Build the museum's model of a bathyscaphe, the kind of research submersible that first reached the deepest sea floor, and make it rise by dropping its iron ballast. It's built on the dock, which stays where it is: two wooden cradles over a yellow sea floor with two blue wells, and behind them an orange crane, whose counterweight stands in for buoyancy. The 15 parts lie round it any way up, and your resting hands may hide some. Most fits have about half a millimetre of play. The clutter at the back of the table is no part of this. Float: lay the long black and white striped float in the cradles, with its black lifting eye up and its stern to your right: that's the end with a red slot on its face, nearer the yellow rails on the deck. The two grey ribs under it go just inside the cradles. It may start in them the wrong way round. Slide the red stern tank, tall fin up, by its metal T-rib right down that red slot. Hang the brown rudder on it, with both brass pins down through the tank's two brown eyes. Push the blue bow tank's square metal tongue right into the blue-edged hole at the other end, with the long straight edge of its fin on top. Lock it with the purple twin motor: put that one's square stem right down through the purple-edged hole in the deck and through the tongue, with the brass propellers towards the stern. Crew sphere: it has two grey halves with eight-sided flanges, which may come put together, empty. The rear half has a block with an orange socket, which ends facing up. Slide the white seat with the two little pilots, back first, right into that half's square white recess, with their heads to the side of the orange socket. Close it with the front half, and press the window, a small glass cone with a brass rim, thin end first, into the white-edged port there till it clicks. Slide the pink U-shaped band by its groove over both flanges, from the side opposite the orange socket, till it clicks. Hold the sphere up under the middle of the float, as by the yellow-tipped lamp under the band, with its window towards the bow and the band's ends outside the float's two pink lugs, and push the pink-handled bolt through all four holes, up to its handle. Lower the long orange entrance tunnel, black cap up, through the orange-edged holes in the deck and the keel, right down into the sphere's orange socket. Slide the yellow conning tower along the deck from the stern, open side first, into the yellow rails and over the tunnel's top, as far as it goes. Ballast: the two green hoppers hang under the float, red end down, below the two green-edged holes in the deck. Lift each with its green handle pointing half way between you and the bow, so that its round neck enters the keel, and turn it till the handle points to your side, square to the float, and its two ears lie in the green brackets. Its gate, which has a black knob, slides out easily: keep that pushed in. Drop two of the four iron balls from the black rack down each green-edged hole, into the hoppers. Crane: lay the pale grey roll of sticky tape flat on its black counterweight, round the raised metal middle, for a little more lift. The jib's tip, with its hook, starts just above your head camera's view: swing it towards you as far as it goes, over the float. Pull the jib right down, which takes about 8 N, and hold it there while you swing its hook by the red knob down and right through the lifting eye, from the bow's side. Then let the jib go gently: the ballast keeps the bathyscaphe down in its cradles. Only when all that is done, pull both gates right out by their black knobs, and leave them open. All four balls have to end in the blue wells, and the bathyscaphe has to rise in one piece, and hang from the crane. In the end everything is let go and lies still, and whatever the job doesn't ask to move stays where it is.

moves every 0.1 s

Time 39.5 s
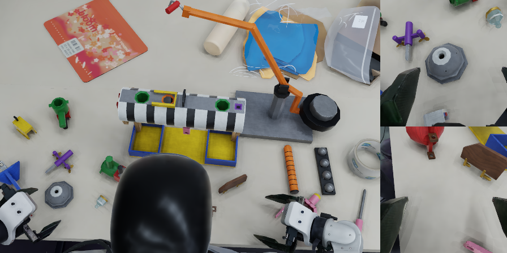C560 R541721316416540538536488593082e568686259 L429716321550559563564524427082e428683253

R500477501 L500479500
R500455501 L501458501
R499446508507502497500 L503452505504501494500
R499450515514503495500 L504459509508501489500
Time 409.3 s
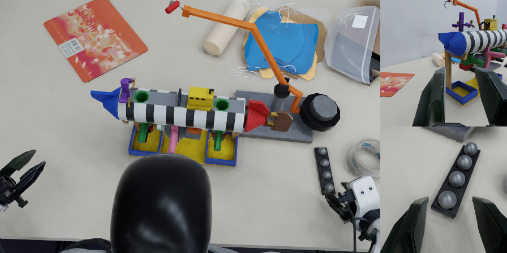C560 R583722335466549580592499540042e573681265 L434680333570480568570503428028e427689265

R498506503
R498505504
R497505505
R496506506
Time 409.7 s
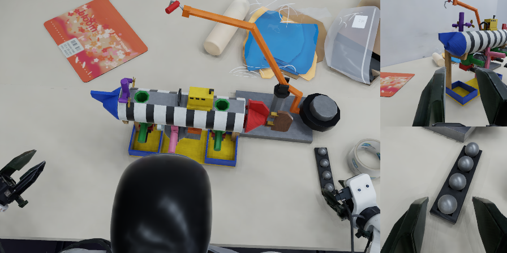C560 R582723337466549580592499539042e573682267 L434680333570480568570503428028e427689265

R497506505
R498504503
R499503501
R499502500
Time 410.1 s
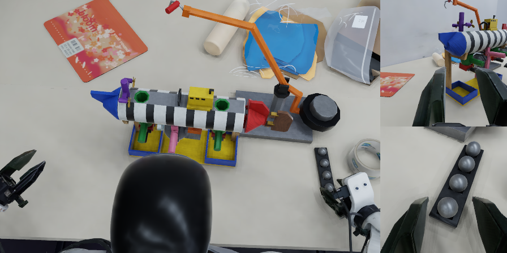C560 R582724337466550580592499539042e573683268 L434680333570480568570503428028e427689265

R499502500
R498502501
R498501501
hold
hold
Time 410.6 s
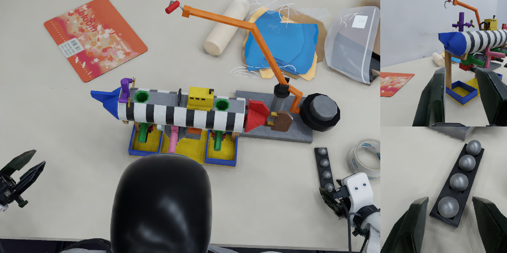C560 R582725338466550580592500539042e573683268 L434680333570480568570503428028e427689265

hold
R500500500500500500495
R500500500500500500495
R500500500500500500492
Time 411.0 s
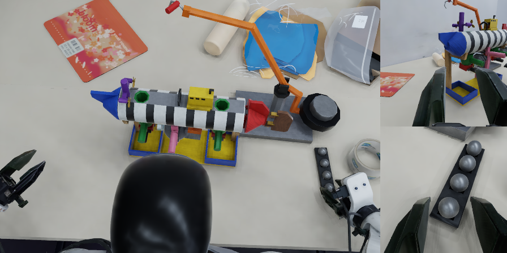C560 R582725338466550580592500539036e573683268 L434680333570480568570503428028e427689265

R500500500500500500492
R500500500500500500492
R500500500500500500492
R500500500500500500492
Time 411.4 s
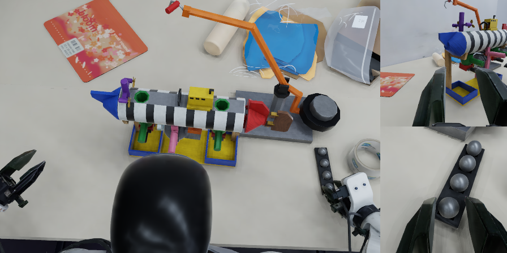C560 R582725338466550580592500539025e573683268 L434680333570480568570502428028e427689265

R500500500500500500492
R500500500500500500492
R500500500500500500492
R500500500500500500492
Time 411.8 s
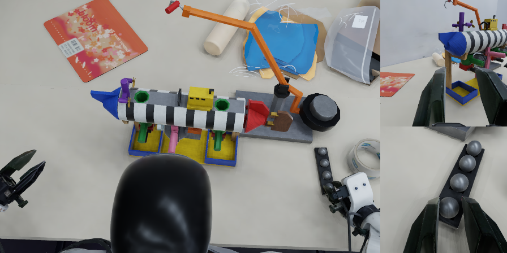C560 R582725338466550580592500539020e573683268 L434680333570480568570502428028e427689265

R500500500500500500495
R500500500500500500495
R500500500500500500506
hold
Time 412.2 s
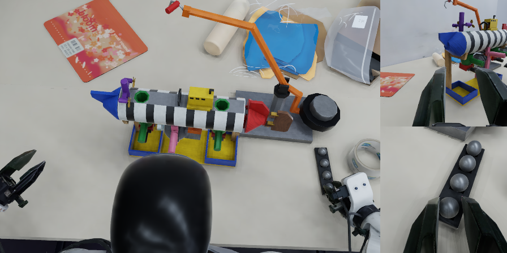C560 R582725338466550580592500539019e573683267 L434680333570480568570502428028e427689265

hold
hold
R500493500
R500486500
R492478499503498501500
